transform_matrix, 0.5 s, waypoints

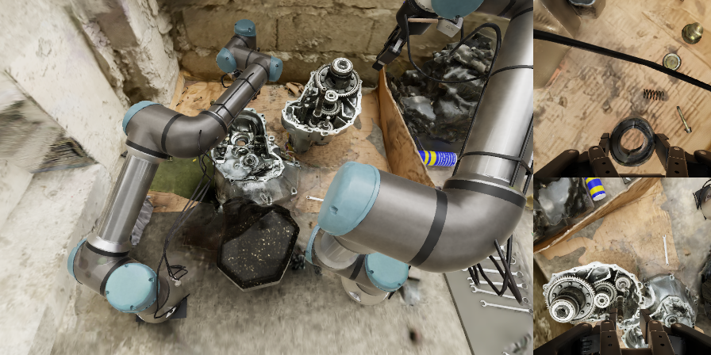R 462 -347 471, 13 22 -97, -86 51 0, 31. L 805 -2 46, 0 1 -100, 87 50 0, 57. Camera -135 -19 986, 48 -2 -88, -7 -100 -2
right matrix: -0.488 -0.863 0.131 0.462 -0.833 0.505 0.224 -0.347 -0.260 0.000 -0.966 0.471; gripper: 0.031
left matrix: -0.501 0.866 -0.004 0.805 0.866 0.501 0.005 -0.002 0.007 -0.001 -1.000 0.046; gripper: 0.057

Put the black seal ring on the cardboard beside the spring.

right matrix: -0.488 -0.863 0.133 0.462 -0.833 0.506 0.224 -0.347 -0.260 -0.001 -0.966 0.471; gripper: 0.030
left matrix: -0.501 0.865 -0.005 0.804 0.865 0.501 0.005 -0.003 0.007 -0.002 -1.000 0.043; gripper: 0.017
